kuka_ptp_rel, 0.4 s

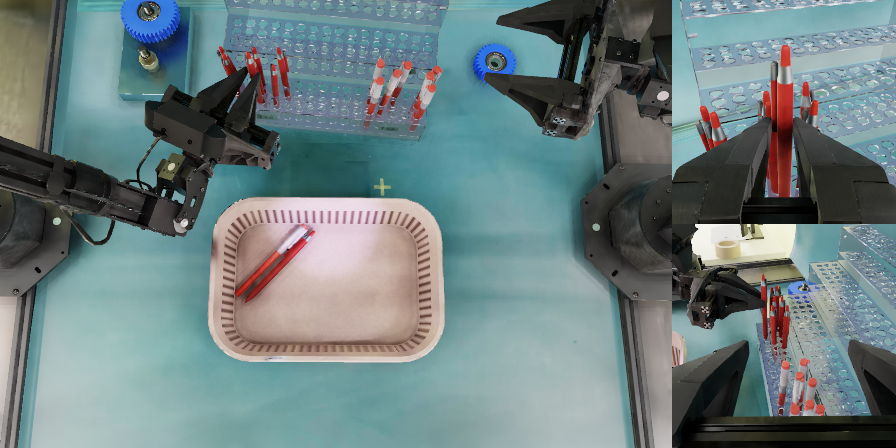R joints -45 -40 64 -64 -33 56, 144 -181 269, 27 96 -12, 96 -27 0, 63. L joints -3 14 47 -73 -77 28, 171 106 145, 91 -41 -7, -41 -91 -1, 12. Camera -161 6 793, 21 -2 -98, 0 -100 2

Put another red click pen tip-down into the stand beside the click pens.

R: GRIP(63.8)
L: PTP_REL {A1 -0.01, A2 2.15, A3 0.17, A4 0.50, A5 -0.70, A6 -2.27}
L: GRIP(0.0)
